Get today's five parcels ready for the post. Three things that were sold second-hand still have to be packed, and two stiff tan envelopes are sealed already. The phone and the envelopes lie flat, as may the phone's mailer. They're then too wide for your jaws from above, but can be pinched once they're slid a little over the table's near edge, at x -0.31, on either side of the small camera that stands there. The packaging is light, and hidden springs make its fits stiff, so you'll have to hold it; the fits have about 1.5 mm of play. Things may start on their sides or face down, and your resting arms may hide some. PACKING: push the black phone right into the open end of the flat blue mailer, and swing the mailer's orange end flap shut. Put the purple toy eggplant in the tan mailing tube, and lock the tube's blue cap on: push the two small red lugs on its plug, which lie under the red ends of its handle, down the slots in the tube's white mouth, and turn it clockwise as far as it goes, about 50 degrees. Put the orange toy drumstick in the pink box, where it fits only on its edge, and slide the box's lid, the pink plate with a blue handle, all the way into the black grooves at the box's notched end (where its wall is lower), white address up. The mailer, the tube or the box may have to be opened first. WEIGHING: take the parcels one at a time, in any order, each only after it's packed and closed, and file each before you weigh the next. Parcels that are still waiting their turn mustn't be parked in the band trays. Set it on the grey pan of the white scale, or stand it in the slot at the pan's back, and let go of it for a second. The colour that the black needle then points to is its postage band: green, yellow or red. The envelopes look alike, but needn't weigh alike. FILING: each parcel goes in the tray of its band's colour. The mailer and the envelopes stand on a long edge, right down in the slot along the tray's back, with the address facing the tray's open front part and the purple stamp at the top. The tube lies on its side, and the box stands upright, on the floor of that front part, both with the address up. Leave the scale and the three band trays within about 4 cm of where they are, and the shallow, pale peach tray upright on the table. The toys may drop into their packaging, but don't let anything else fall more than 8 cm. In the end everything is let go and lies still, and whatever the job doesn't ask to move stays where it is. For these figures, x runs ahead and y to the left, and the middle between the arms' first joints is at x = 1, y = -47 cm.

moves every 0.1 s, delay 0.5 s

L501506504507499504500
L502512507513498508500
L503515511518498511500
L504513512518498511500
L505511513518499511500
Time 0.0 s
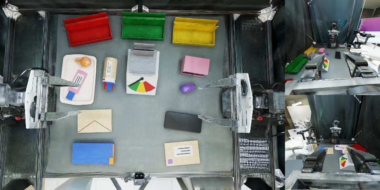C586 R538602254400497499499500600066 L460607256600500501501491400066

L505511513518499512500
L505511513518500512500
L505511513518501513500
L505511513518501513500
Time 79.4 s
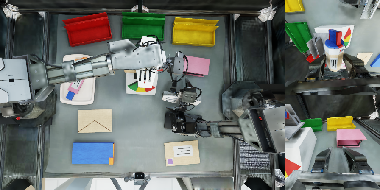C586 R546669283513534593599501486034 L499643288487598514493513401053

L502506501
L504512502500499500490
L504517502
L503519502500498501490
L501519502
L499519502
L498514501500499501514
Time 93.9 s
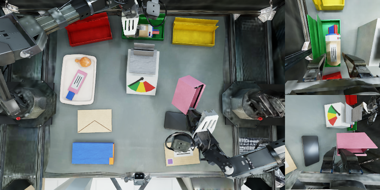C586 R542640249473572564507435576005 L496668335527596497497498400059

R489500495500491492496 L472487479500496507500
R488501495500490492496 L469490474500495508500
R488501495500490492496 L468491473500496508500
R488501495499490491496 L469492471500496508500
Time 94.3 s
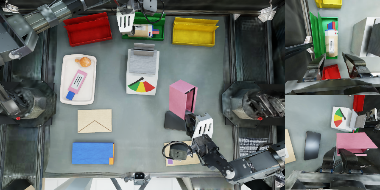C586 R540639246472575559487436575005 L490660334523597498500498400059

R487501495499490491496 L468493472500496508500
R486501496499490492496 L468494472499496508507
R486502496499490492496 L468495473499496509507
R486503497499490492496 L468495473500496509500
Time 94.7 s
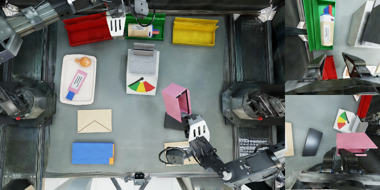C586 R537639244473578557470437572005 L479658328513599498507497400059

R486503497499490492496 L467495473500496509500
R486504497499490492496 L467496472499496509500
R486504497500490492496 L467497473499496509500
R485505498499490492496 L466498473499496509500
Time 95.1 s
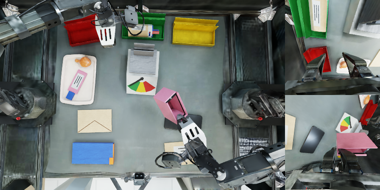C586 R534639242476581553452442566005 L467658319502600497514497401064

R484504498499490492496 L466498474499496509500
R484504499499490492496 L466498474499496510500
R483506498498487491496 L478498482499498507500
R481509499498485489496 L490499489499500503500
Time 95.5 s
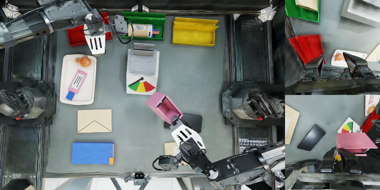C586 R531640241478583551436448557005 L455658311491599496521498402066

R479510499498485489496 L498498495
R477511500498485488496 L500498497
R477513500498484488496 L501498497
R476513500497483489496 L501499496
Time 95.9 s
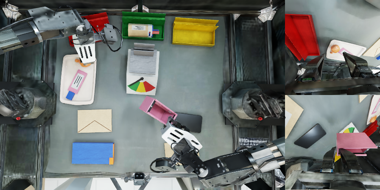C586 R527642240481586548423457547005 L443658303480598493528499404066

R476514501496483490496 L501499497
R475515501496484490496 L501499498
R476515502496485491496
R478514502497486492496
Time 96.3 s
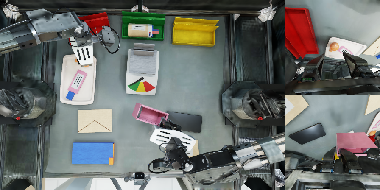C586 R521646240486589544408472528005 L441658302479597493528499404066

R481511501497489494496
R484509501497492496496
R486507501497494497496
R488505501497495498496
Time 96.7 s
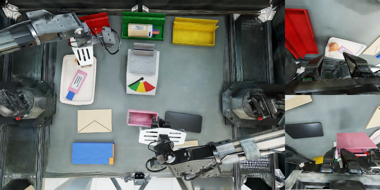C586 R514651240491591540401487507005 L442658301479598493527499404066

R489504501497495499496
R489504501498496499496
R489504501498496499496
R490503501498496499496
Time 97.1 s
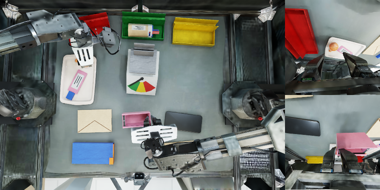C586 R509655240494593537400497492005 L442658301479597493527499404066

R493501501
R494499501
R495498501
R496498501
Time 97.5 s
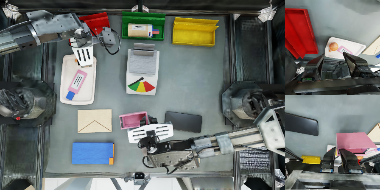C586 R506658240495593535401501485005 L442658301479597493527499404066

R496497501
R496498501
R496498500
R497498500
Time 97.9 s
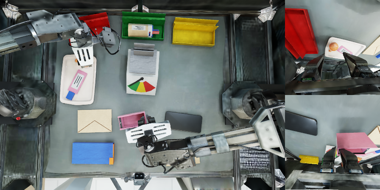C586 R505659240496594535402502482005 L442658301479597493527499404066

hold
hold
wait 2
R500508500 L498512499501497501500
R500515500 L495523498501495501500
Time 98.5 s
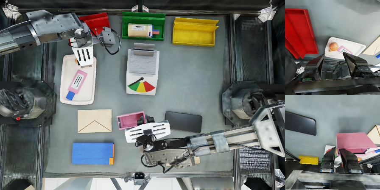C586 R504658240495594534402501482005 L442658301479597493527499404066

R501519501500500500496 L493529498501496501500
R504520501 L493531497
R504517502 L493531498
R504516502 L492530498
R505512502 L493521499
R505507503 L495513500
R504504502 L496507500
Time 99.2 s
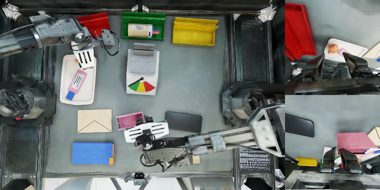C586 R503662240493594532402499481005 L441663300480598493532500405066

R504504502 L496507500
R504504502501501499522 L496506500499500502467
R504504501500501499522 L496506501499500502467
R502503502500501500516 L497505500499500502480
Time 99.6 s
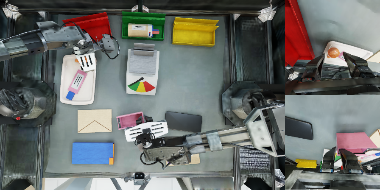C586 R503665240493594532402499481005 L440670299480598494532500405066

R501501501 L497503500499500501490
L497503501499500501491
L498503501500500501491
L498503500
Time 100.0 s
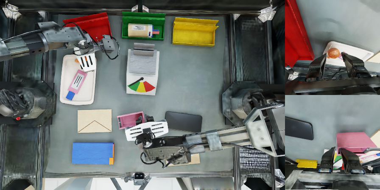C586 R504666240494594533402500482017 L439671299480598494531500405049

R501483494 L498488500
R502467488 L499473499
R502462487497505503500 L506463493497504496490
R502464487493509506500 L517458489497509489490
R501474491493508506500 L518466489497509489490
R500479495492511507508 L521469485496510487490
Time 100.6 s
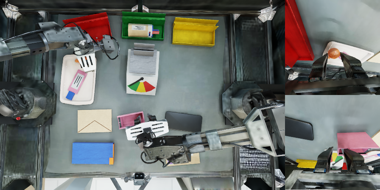C586 R504666241494594533402500482026 L439671299479597493531500405043

R502483499491514508508 L525468480495513485490
R502487500493511507500 L521473485497510488490
R502488501492512507505 L523473483497511487490
R504488499490514507500 L525472480495513485490
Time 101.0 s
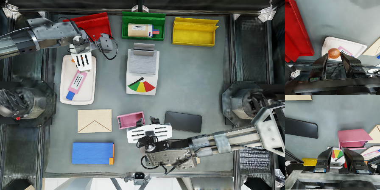C586 R506658238496595531401499489026 L439662296481598490527495404043

R505486500489517508506 L530468475494515482490
R505486501489517509500 L529469473493516482490
R504485500489517509507 L530471473493516482490
R504486500488517509505 L529472474493516482490
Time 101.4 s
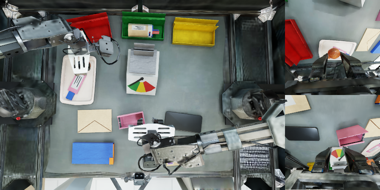C586 R507654238493597523400492504034 L445655291492599486514487402043

R505486500488518509507 L529474473493516482490
R505486500489518509500 L529475472493516481490
R505487499489518509506 L529477472493515481490
R504488499488517509500 L529479472493515481490
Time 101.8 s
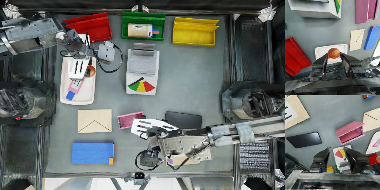C586 R509651238489598513404485526042 L453647283506597477493478403043

R504487501488517509507 L529481472493516481490
R504487501489518509505 L529482472493516482490
R504488501489518509507 L529485471492515482490
R504488499489517508500 L529488471492516482490
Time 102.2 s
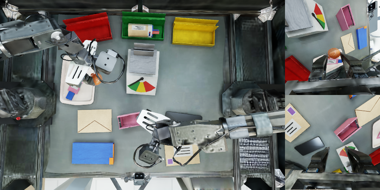C586 R511648239481598504414482548051 L461642274518592466470472409043

R504488500488517508506 L529493471492515483490
R504488501488518509500 L528494471491515483490
R504489501489518509500 L528496471491515483490
R504489501489518509500 L527497471491515483490
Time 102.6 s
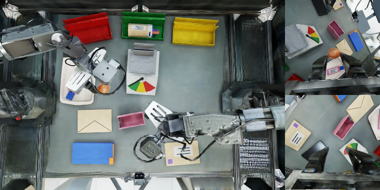C586 R513645240472596496429482568059 L469637265528584454448473419043

R504489500489517508500 L527498470492515483490
R503489502489518508500 L527500470491515483490
R503490501490516508500 L526501472492515484490
R502491501491514507500 L523501476493513486490
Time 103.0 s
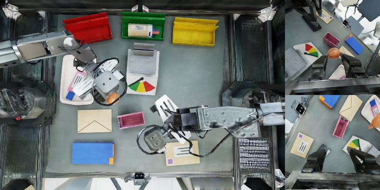C586 R515641241462592491448487584065 L477637256534573441429478433043

R502493501492511506500 L520499479494511488490
R501496500495507504500 L513496486495506492490
R498498499498503502500 L511495488496505493490
R498499499 L511496488496505493490
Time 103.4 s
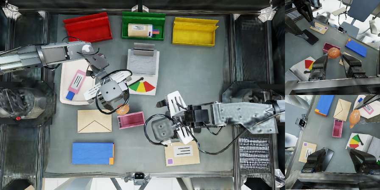C586 R518638241451587489469495595065 L485639247534561428415487449043

R498500498 L511496487497506493490
R498499498 L510495488497505493490
R498499498 L509494489497505493490
R498500499 L509495490497505494490
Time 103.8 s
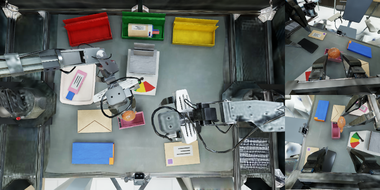C586 R519636242445583489481501598065 L490642242532553422409494459043

R498500499 L510495491497504494490
R498499499 L509494490497504494490
R498500499 L506493492498503495490
L505491494499502496490
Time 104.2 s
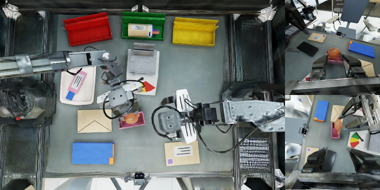C586 R519636242445583489482501598065 L492644240530550419407498464043

L504490496499501497490
L504491496499501497490
L504491496499501497490
L503491495499501497490
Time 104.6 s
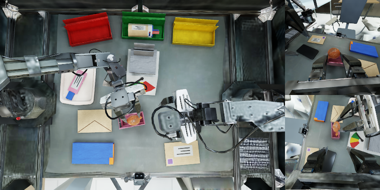C586 R519636242445583489482501598065 L494645238529547417406500467043

L503492496
L502494497
L501496499
L501497500
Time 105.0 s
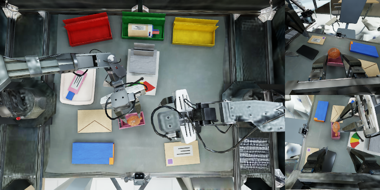C586 R518636242445583489482501598065 L494645238529546416405501468043

L501497500
L500497500
L500498500
L500498500
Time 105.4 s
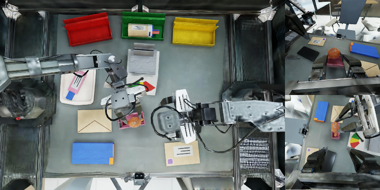C586 R518636242445583489482501598065 L495643237529545416405502468043

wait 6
L496505502
L494509502
L493517503
L495523503
L496529503
L498532504499499503490
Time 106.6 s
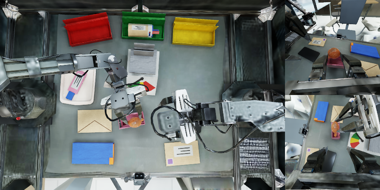C586 R518636242445583489482501598065 L495643237530545416405503468043

L497533504499499504490
L498532504499498504490
L497525503499498504490
L497517504499498503490
